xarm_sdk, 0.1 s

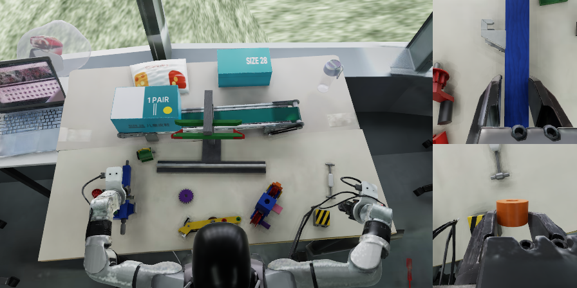R 209 -393 81, 35 10 -93, -30 -93 -21, 31. L 313 330 51, 50 2 -87, 5 -100 0, 24. Camera -30 8 1063, 45 0 -90, -3 -100 -2
right.set_servo_cartesian([209.3, -393.3, 81.3, -167.4, -17.0, -21.7])
right.set_gripper_position(324)
left.set_servo_cartesian([313.1, 329.8, 51.2, -179.9, -29.9, 2.6])
left.set_gripper_position(246)

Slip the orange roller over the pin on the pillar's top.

right.set_servo_cartesian([229.5, -371.0, 101.6, -172.2, -23.4, -12.1])
right.set_gripper_position(0)
left.set_servo_cartesian([314.6, 320.7, 68.8, -181.7, -32.7, 1.6])
left.set_gripper_position(0)
